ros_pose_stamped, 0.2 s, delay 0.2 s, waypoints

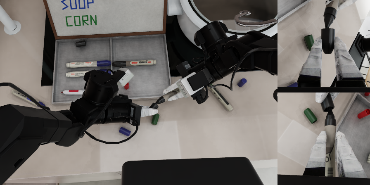R 312 -51 83, -23 73 -64, 84 48 26, 16. L 275 2 76, 16 -83 -53, -47 -53 70, 18. Camera 99 39 684, 35 -1 -94, -3 -100 0
right_pose: {position: {x: 0.3117, y: -0.0505, z: 0.0831}, orientation: {x: -0.405, y: -0.810, z: -0.307, w: 0.293}}
right_gripper: {position: 0.0161}
left_pose: {position: {x: 0.2752, y: 0.0024, z: 0.0757}, orientation: {x: 0.855, y: -0.179, z: 0.188, w: 0.449}}
left_gripper: {position: 0.0181}

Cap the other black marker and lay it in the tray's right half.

right_pose: {position: {x: 0.3120, y: -0.0498, z: 0.0833}, orientation: {x: -0.404, y: -0.810, z: -0.310, w: 0.291}}
right_gripper: {position: 0.0000}
left_pose: {position: {x: 0.3005, y: 0.0025, z: 0.0788}, orientation: {x: 0.853, y: -0.182, z: 0.185, w: 0.453}}
left_gripper: {position: 0.0000}
